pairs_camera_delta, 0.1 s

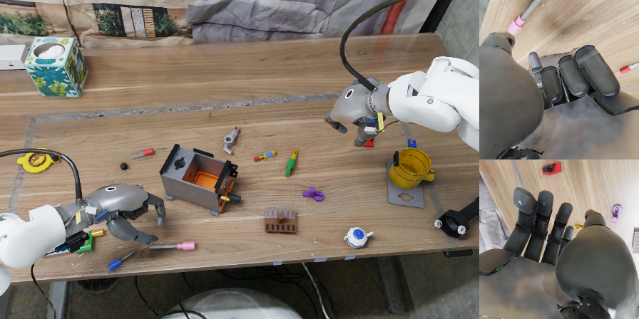R 231 -49 827, -4 64 76, -49 -68 55, 30, tips -72 143 235, -73 183 232, -92 134 186, -105 129 162, -107 127 139. L -175 149 843, 31 66 69, 18 -75 64, 26, tips -71 143 219, -69 180 219, -36 153 135, -15 154 131, 1 157 123. Camera 876, 0 -55 -84

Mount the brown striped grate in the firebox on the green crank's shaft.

R: position x=+0 y=+0 z=+0 rotation rx=+0.0 ry=-0.1 rz=+0.0 grip=+3 thumb thumb_x=+0 thumb_y=+0 thumb_z=+0 index index_x=+0 index_y=+0 index_z=+0 | L: position x=-24 y=+8 z=+4 rotation rx=-0.5 ry=-1.2 rz=-2.1 grip=+3 thumb thumb_x=+0 thumb_y=+1 thumb_z=+0 index index_x=+0 index_y=-1 index_z=+0
